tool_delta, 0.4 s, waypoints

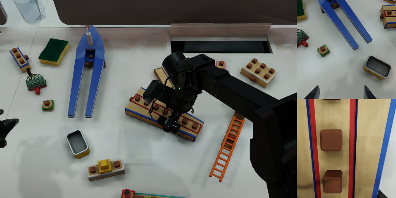R 74 696 415, -14 99 8, 49 0 87, 74. L -321 531 319, 39 64 66, 86 -1 -50, 47. Camera 719, 0 82 57, 100 0 0

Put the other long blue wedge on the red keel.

R513483495496501520460 L500500500500500500501
